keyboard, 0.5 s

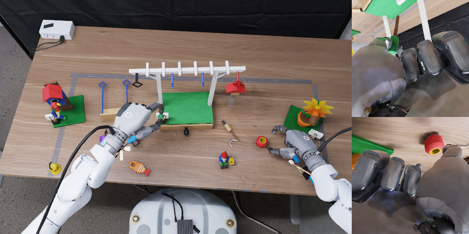R 360 1070 415, -45 87 22, -39 2 -92, 56, tips -52 -132 238, -49 -198 238, -20 -146 137, 1 -146 132, 19 -154 122. L -48 908 440, 55 75 36, 5 -46 89, 13, tips -31 158 229, -31 180 231, -8 146 136, 12 148 130, 31 153 121. Camera 1133, 0 90 43, 100 0 0

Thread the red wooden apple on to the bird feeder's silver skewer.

R> z2 L> a9 f15 w12 i11 e1 j17 x13
